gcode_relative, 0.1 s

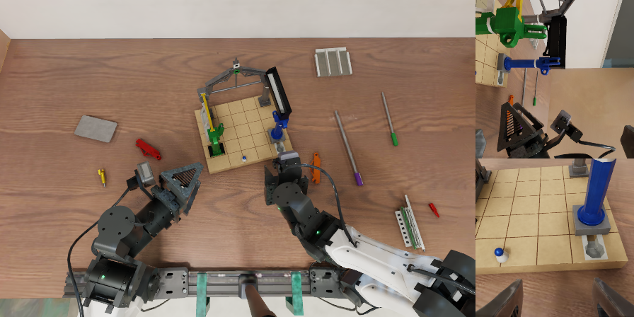R 282 -69 83, 84 21 -50, 22 -97 -6, 46. L 223 118 204, 74 -65 -18, 10 -15 98, 92. Camera 62 32 784, 33 -1 -94, 0 -100 0

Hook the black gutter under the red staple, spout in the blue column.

T1 G91 G1 X8.3 Y-1.7 Z1.1 A0.7 B-1.5 C0.3 S46.2
T2 G91 G1 X0.0 Y0.0 Z0.0 A0.0 B0.0 C0.0 S92.3
